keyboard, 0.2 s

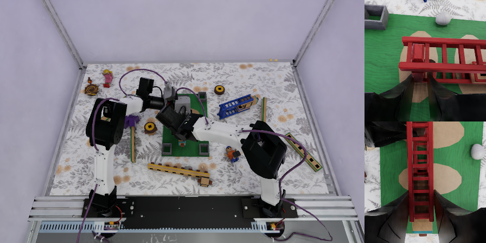R -13 860 484, -1 70 72, 100 -1 2, 31. L -28 910 592, 94 34 4, 5 -2 -100, 18. Camera 944, -1 86 51, 100 1 0

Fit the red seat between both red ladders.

R> a4 r12 w5 i2 j2 x31 L> x1
